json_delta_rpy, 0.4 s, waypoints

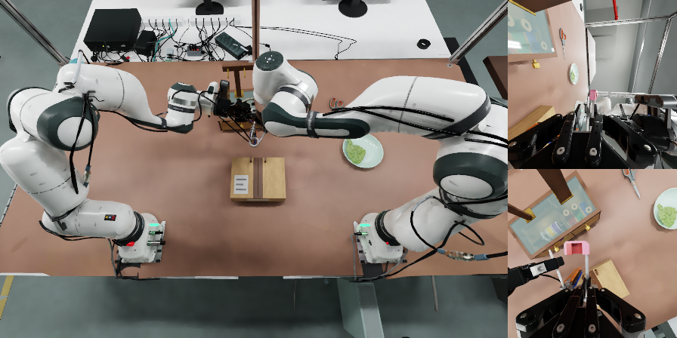R 357 -32 268, 5 -3 -100, -48 -87 0, 6. L 428 7 260, -20 -97 -12, -4 -12 99, 31. Camera -110 8 1027, 37 1 -93, 0 -100 -1

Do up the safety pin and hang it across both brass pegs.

{"right": {"grip": 0.00}, "left": {"position": {"x": -1.0, "y": 0.3, "z": -0.7}, "rotation": {"roll": 0.3, "pitch": -0.2, "yaw": -0.4}, "grip": 0.31}}
